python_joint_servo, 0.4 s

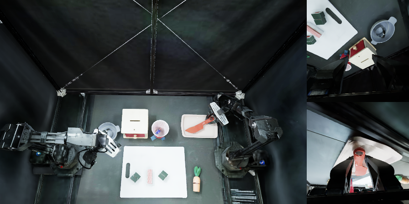R joints -84 2 47 29 50 47, 234 -356 20, -14 36 -92, -88 -47 -5, 23. L joints -2 -22 21 11 81 127, 39 185 239, 17 -15 -97, 66 76 0, 56. Camera -200 13 1244, 42 -2 -91, 1 -100 2
right.servo_j([-1.469, 0.037, 0.813, 0.511, 0.876, 0.822])
right.gripper.move(0.023)
left.servo_j([-0.036, -0.387, 0.369, 0.190, 1.409, 2.225])
left.gripper.move(0.056)

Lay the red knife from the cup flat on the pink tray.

right.servo_j([-1.469, 0.049, 0.813, 0.516, 0.879, 0.821])
right.gripper.move(0.000)
left.gripper.move(0.057)
